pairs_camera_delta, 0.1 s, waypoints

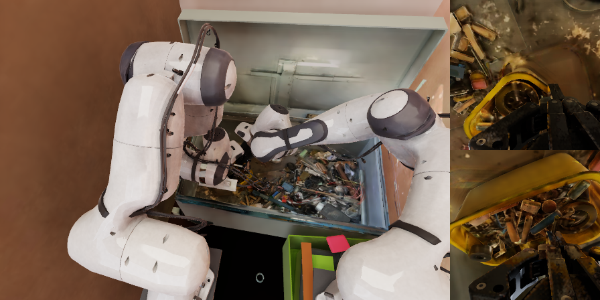R 45 76 1102, -40 63 66, 23 77 -59, 4. L 1 126 1091, 9 52 85, -98 -12 18, 0. Camera 1076, -9 -52 -85

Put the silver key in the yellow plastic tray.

R: position x=-3 y=+5 z=+4 rotation rx=-0.7 ry=-1.3 rz=-1.0 grip=-3 | L: position x=+0 y=+1 z=+3 rotation rx=+0.0 ry=-0.1 rz=+0.0
